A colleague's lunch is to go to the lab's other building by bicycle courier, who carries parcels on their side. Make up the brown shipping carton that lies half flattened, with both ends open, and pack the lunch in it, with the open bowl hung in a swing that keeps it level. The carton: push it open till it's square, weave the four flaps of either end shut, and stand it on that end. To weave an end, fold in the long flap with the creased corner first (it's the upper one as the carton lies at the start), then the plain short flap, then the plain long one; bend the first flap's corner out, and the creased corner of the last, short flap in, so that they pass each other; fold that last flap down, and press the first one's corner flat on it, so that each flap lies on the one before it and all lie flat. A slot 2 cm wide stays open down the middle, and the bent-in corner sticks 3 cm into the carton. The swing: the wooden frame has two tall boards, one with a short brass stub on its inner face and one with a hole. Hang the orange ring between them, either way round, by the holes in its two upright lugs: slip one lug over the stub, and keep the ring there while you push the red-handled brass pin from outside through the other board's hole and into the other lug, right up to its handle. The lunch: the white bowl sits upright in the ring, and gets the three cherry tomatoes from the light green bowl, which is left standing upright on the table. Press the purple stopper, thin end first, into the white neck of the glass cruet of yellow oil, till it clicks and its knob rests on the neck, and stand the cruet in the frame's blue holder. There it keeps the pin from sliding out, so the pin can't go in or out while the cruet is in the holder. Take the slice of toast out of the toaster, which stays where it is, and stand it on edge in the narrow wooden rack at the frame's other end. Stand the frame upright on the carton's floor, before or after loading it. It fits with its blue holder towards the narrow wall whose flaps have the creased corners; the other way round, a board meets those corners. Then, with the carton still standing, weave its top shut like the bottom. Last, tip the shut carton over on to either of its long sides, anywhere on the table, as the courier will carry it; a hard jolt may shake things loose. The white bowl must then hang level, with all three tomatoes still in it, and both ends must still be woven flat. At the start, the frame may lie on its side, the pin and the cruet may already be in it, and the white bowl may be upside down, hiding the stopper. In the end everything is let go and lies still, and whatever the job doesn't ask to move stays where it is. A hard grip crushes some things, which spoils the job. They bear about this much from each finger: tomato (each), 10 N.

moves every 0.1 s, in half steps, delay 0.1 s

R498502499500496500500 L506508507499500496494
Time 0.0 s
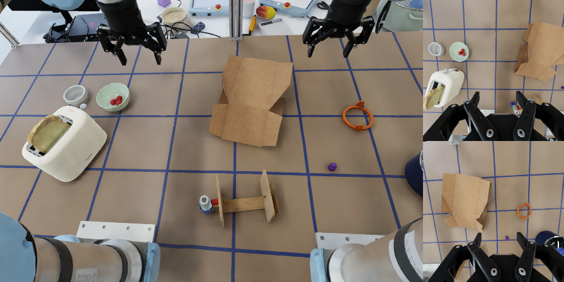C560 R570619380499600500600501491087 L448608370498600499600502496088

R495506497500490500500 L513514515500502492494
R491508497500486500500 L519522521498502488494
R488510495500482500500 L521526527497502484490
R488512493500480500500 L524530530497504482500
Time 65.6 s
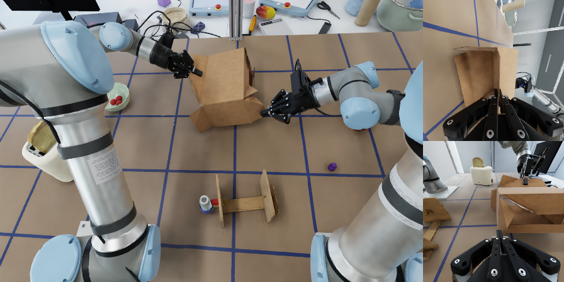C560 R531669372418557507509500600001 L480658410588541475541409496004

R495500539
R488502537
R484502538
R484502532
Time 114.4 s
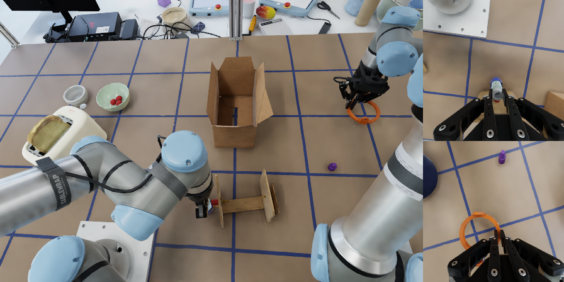C560 R611680383495599486406500534010 L482668297500600499492501600027

L501450502
L501448502
L501448502
L500446500
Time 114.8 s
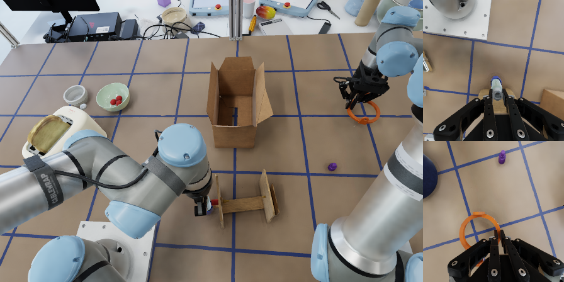C560 R611680383495599486406500534010 L482662297500600499492501600027

L500446500
L500446500
L500450500
L500462500
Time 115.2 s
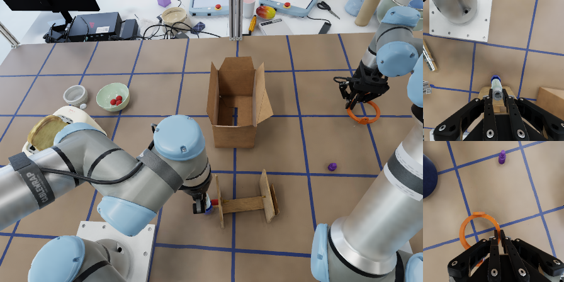C560 R611680383495599486406500534010 L482656297500600499492501600027

L500474500
L501484502
L501490502
L501494502
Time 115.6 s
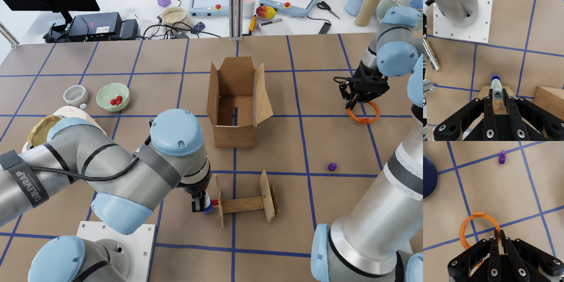C560 R611680383495599486406500534010 L482653297500600500492500600027

hold
hold
hold
hold
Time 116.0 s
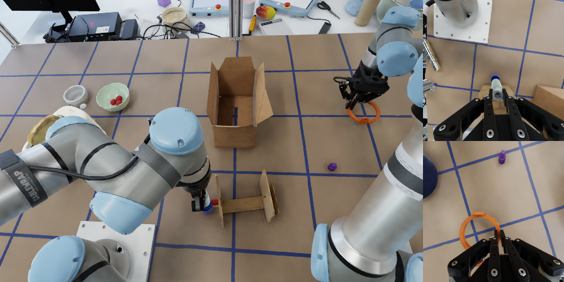C560 R611680383495599486406500534010 L482652297500600500492500600027

L494504508
L489508518
L481510529
L477512534
L474512537
L474512539
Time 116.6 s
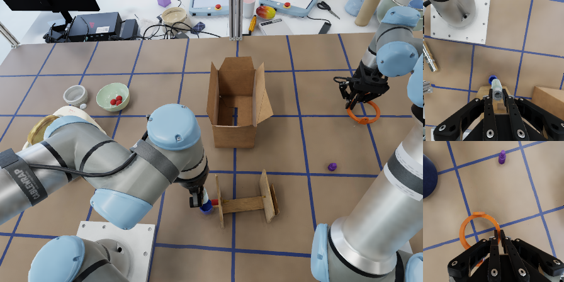C560 R611680383495599486406500534010 L480653301500600500492500600027

L472514540
L480510531
L479510529
L478510532
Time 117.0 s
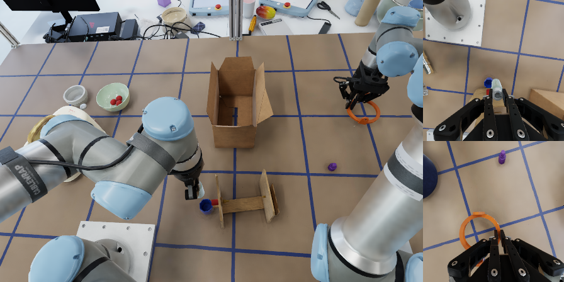C560 R611680383495599486406500534010 L477654305500600500492500600027

L477512534
L475512537
L474514539
L474514539
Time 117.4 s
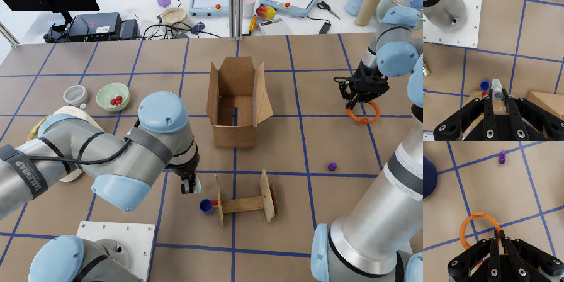C560 R611680383495599486406500534010 L475655310500600500492500600027

L472514540
L479510529
L479510529
L479510529
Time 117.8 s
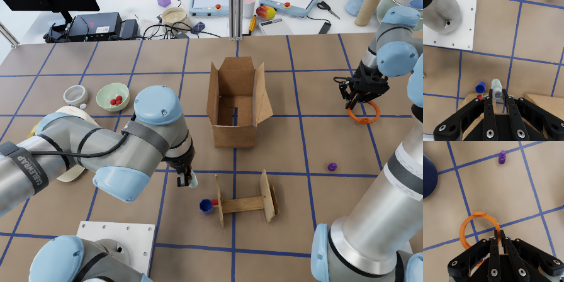C560 R611680383495599486406500534010 L472657314500600500492500600027

L477512534
L475512537
L474512539
L474512539
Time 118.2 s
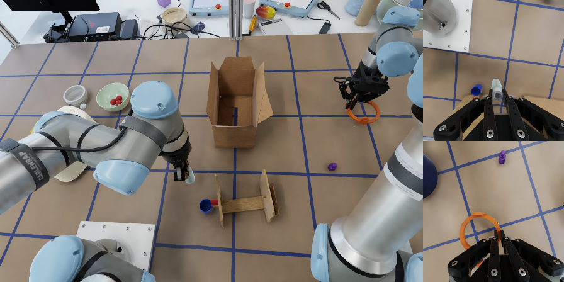C560 R611680383495599486406500534010 L469658318500600500492500600027

L474512539
L480510531
L480510531
L481510533
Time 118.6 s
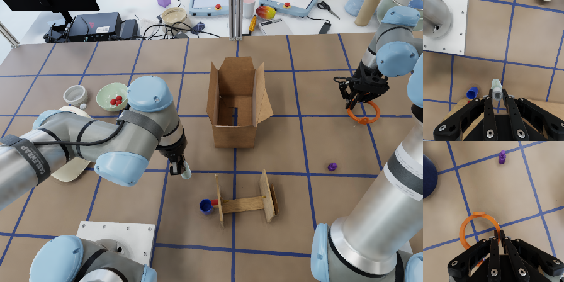C560 R611680383495599486406500534010 L466659322499600500492500600027

L477510536
L476510538
L474510539
L475510541
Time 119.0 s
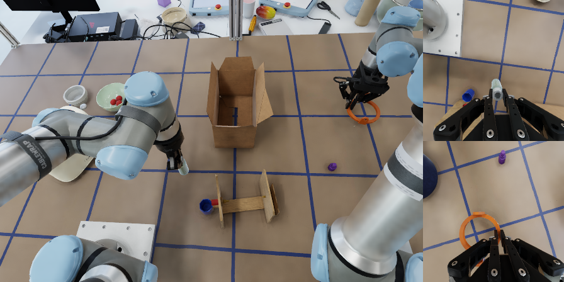C560 R611680383495599486406500534010 L463660327499600500492500600027

L475510541
L480508531
L482512530
L483516528
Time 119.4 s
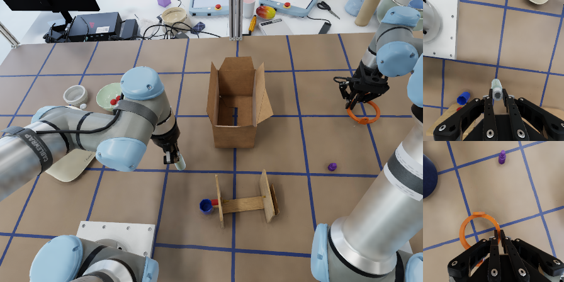C560 R611680383495599486406500534010 L460662331499600500492500600027

L483520528
L483522528
L483522526
L484520524
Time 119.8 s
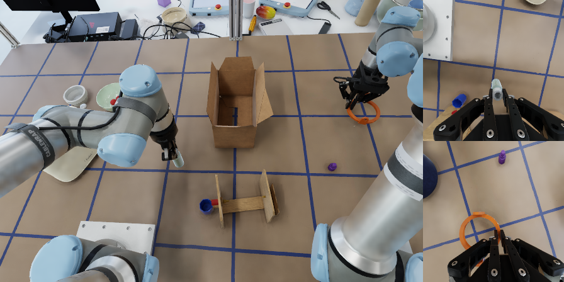C560 R611680383495599486406500534010 L458664335500600500492500600027

L485520521
L490514516
L492516509
L495518506
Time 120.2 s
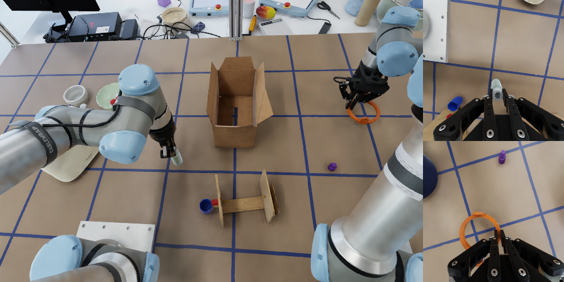C560 R611680383495599486406500534010 L457665337500600500492500600027

L496520501
L498520501
L500520500
L500518500
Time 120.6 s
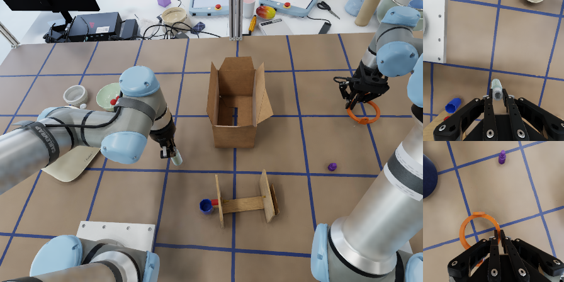C560 R611680383495599486406500534010 L457668337500600500492500600027

L499516498
L499516498
L499514498
L499514498
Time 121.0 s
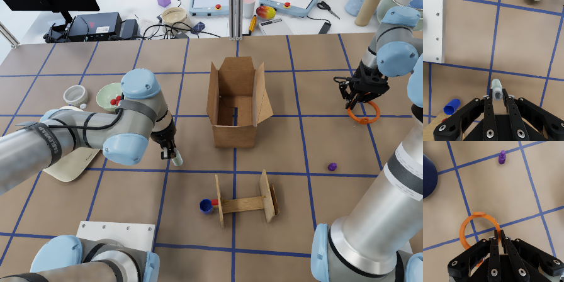C560 R611680383495599486406500534010 L457669337500600500492500600027

L499512498
L499512498
L500510500
L500510500
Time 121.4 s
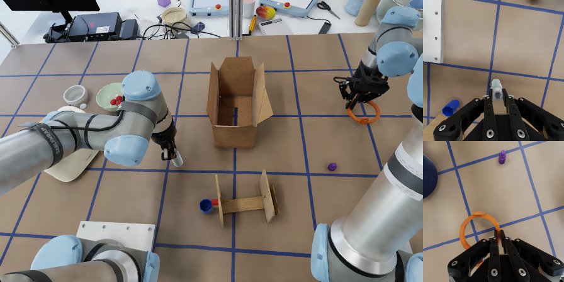C560 R611680383495599486406500534010 L456671337499600500492500600027

L500510500
L499510498
L499508498
L499508498
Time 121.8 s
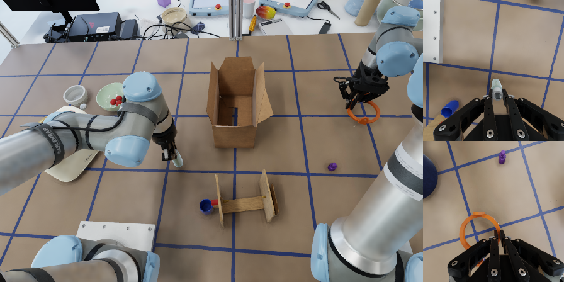C560 R611680383495599486406500534010 L456671338499600500492500600027

L501510498
L501510498
L501510498
L499508498
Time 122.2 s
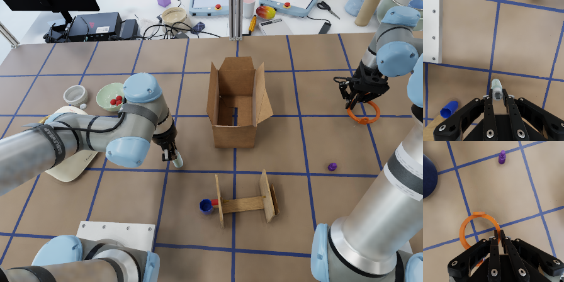C560 R611680383495599486406500534010 L456672338499600500492500600027

L499506498
hold
hold
hold
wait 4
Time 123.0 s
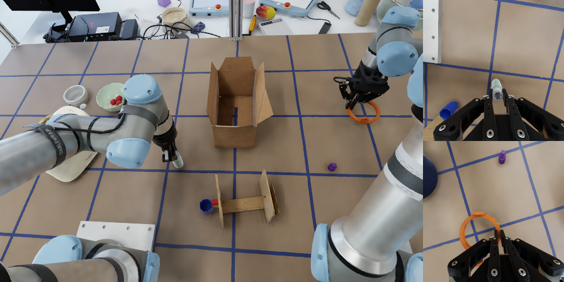C560 R611680383495599486406500534010 L456673337500600500492500600027

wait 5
L500498500500500500514
L500498500
L500498500500500500516
L501498502500500500516
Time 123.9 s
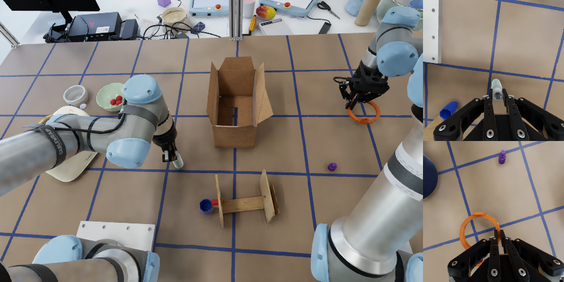C560 R611680383495599486406500534010 L456673337500600500492500600027

L501500502500500500516
hold
L500488500
L502476499
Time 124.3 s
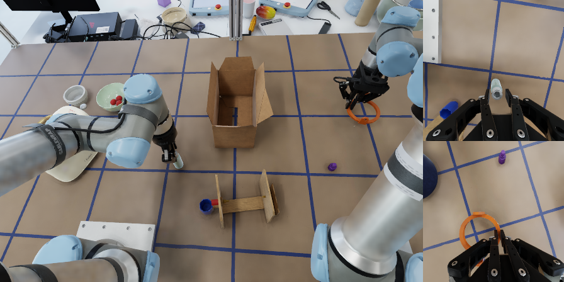C560 R611680383495599486406500534010 L456673337500600500492500600042

L502470499
L502462499
L500458500
L500456500
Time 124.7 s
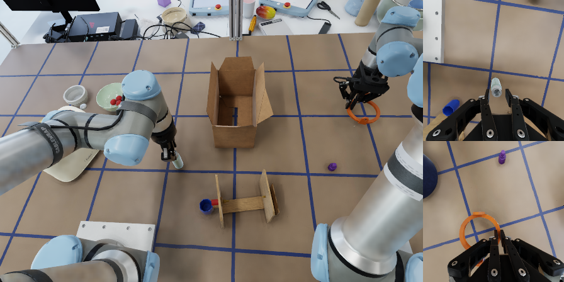C560 R611680383495599486406500534010 L457669337500600500492500600042

L500452500
L500452500
L500458500
L500470500
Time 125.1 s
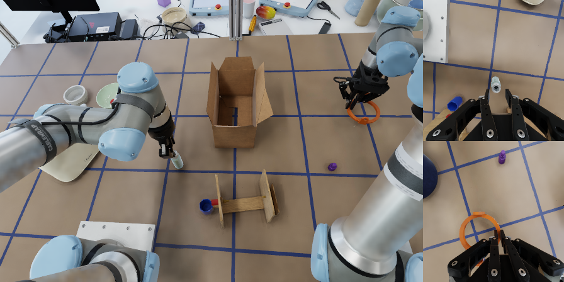C560 R611680383495599486406500534010 L457663337500600500492500600042

L500480500
L499490498
L499494498
hold
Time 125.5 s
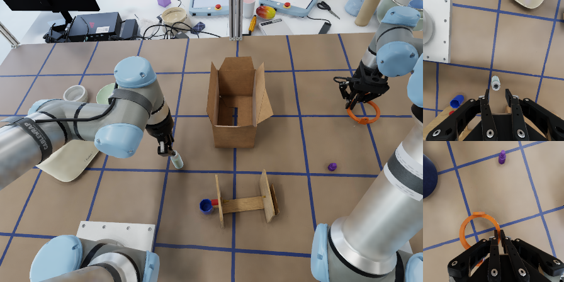C560 R611680383495599486406500534010 L457661337500600500492500600042

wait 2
R492494494 L504502493498500499500
R484486488500504500490 L507502488494500495500
R478480484 L511502480492500494500
R470476478500506500490 L512502478489498493500
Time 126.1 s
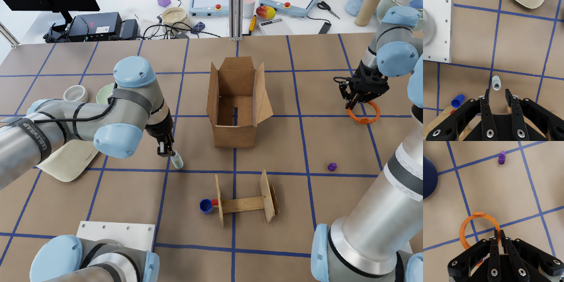C560 R610680382495599487406500534010 L457661336501600498492502600042

R468474476500508500490 L513502475489498491500
R465472475500508500490 L513502473489498491500
R465472475500508500490 L515502473489498491500
R465472475500508500490 L513502473489498491500
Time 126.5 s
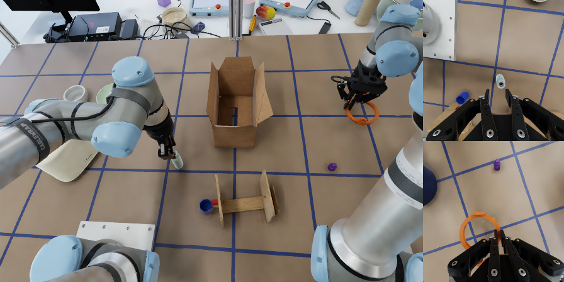C560 R606676379495599487407500537010 L459661333504600494491507599042

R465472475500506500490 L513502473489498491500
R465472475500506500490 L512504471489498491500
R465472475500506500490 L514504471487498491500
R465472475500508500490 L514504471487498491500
